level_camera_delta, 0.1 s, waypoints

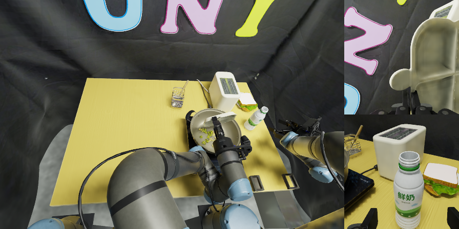R 630 702 473, -51 44 74, 82 -1 57, 88. L 258 595 403, -6 14 99, 42 90 -10, 6. Camera 854, 9 82 57, 99 -12 0

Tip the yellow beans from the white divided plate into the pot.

R500501500500500501500 L499500500499500500495
